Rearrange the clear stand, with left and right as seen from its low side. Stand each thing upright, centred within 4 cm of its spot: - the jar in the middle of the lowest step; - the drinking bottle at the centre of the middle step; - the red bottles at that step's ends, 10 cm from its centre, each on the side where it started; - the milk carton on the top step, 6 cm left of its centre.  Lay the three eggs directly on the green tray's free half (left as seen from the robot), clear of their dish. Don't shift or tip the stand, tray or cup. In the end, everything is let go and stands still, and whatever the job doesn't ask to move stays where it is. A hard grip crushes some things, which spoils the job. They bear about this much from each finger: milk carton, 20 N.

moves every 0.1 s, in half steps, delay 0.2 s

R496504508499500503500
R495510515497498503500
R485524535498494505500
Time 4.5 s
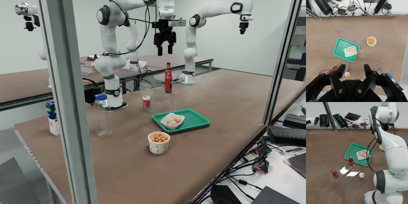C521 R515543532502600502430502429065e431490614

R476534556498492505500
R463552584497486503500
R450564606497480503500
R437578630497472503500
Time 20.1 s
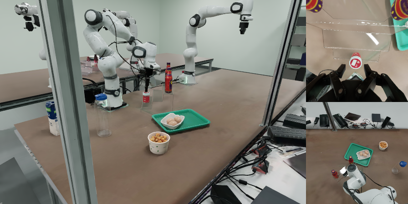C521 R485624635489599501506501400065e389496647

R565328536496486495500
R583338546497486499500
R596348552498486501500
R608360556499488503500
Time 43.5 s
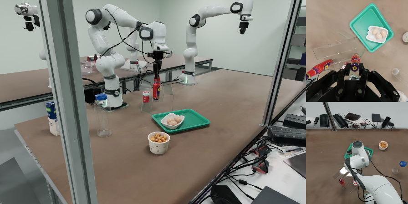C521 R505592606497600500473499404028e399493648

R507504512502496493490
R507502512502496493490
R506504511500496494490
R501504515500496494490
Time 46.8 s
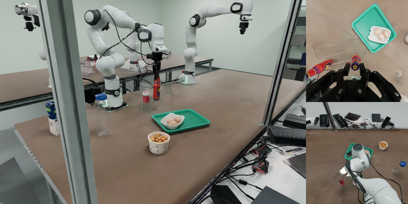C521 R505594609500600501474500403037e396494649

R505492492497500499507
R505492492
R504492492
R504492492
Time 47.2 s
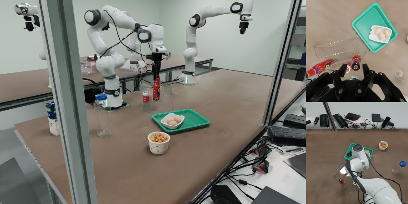C521 R505595610500600501474501403055e395494649

R503492490
R503492490
R503492490
R503492490
R503482490
R503472490
R503454490
R500436489498502501500
R486428473499506503510
R473426457500512504510
R445436422498520505508
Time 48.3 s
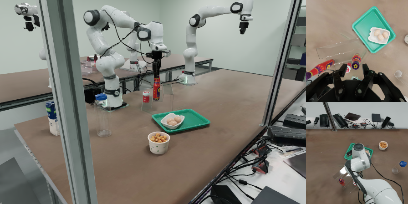C521 R505591609502600501474501403055e394495650

R423446396498528507500
R394460377498538507500
R376468367498544507500
R361478368498550505500
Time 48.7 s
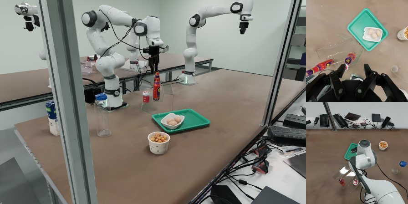C521 R499583599503600501464502407064e391496652

R350488372498556505500
R343496381498560507500
R338500387498564507500
R336502392498570507500
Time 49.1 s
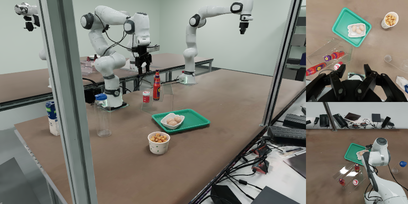C521 R481580579503600501443503418064e390499658

R336502397498574507500
R331504401501576508500
R331506403501578508500
R330508405501578508500
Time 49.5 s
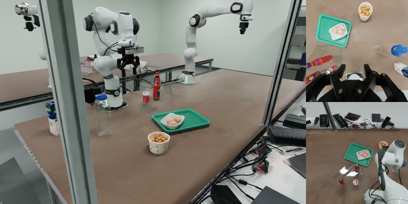C521 R458581562503600500420503440064e393500663

R330510403501580508500
R328510404501580508500
R325508403503578507500
R322510406503578509500
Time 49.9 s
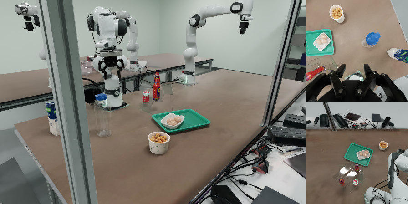C521 R434583550504600499404503474064e399499665

R319512409505576509500
R314516413505574509500
R310518419505570509500
R306522425508566510500
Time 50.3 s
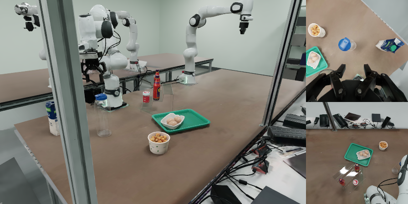C521 R410585539504600498401505510064e405495659

R304526432508564510500
R310534443508556510500
R315540451510552509500
R339548462511542507500
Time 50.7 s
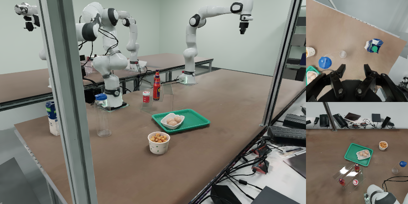C521 R384588530504600497408505539064e408491646

R360554467510536505500
R403560474510524505500
R437566479508516505500
R464556484506508504500
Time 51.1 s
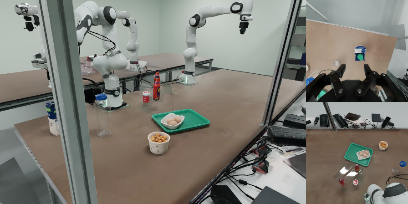C521 R362596527503600498418503557064e407489633

R475546486506506504500
R486528492503504503500
R496514500500502504500
R496506501
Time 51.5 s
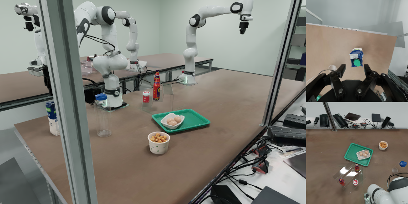C521 R358604525502600500420501561064e407489624

R496502501
R497500503
R496498501
R497496503
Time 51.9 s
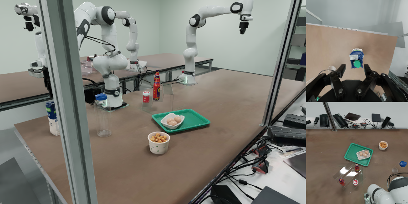C521 R358605524501600500420501561064e407489623

R495496504
R495496504
R495498504
R495498504
R495498504
R494498502
R494498502
R494498502
R494498502
R494498502
R495498504
R495498504
R497498503
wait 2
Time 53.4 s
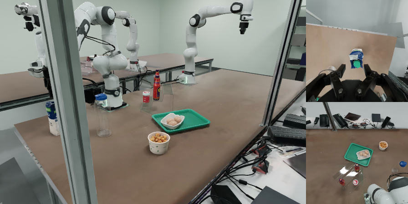C521 R358605524500600499420501560064e407489624

hold
hold
hold
hold
